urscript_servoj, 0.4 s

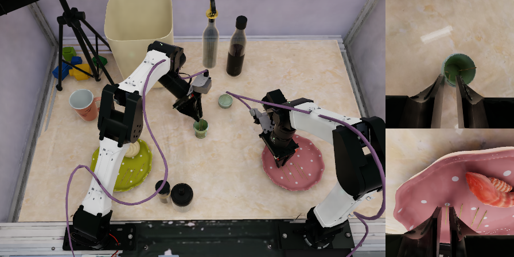R joints 19 96 54 -47 0 -6, 222 -232 25, -1 0 -100, 43 -90 -1, 8. L joints -23 146 131 -89 57 93, 361 17 81, -45 -72 -52, -89 42 19, 13. Camera -159 30 953, 48 1 -88, -1 -100 -1
servoj([0.3301, 1.6690, 0.9348, -0.8274, 0.0052, -0.1072]) # right
rq_move(232) # right
servoj([-0.4049, 2.5410, 2.2839, -1.5542, 0.9953, 1.6304]) # left
rq_move(217) # left

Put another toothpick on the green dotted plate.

servoj([0.3287, 1.6690, 0.9376, -0.8417, 0.0064, -0.1053]) # right
rq_move(235) # right
servoj([-0.4061, 2.5334, 2.2749, -1.5449, 0.9911, 1.6329]) # left
